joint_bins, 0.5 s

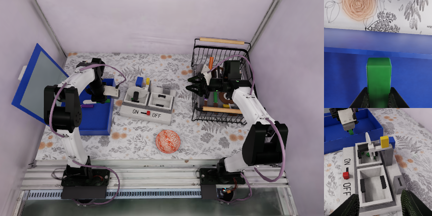R joints 3 84 65 -29 -57 -43, 349 -151 248, 33 85 -42, 93 -37 -1, 37. L joints -5 113 86 -61 0 81, 371 271 77, 3 0 -100, -100 -7 -3, 16. Camera -165 8 937, 50 -4 -87, -2 -100 4

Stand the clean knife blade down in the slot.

128 128 128 128 128 128 103 112 131 170 145 122 73 2
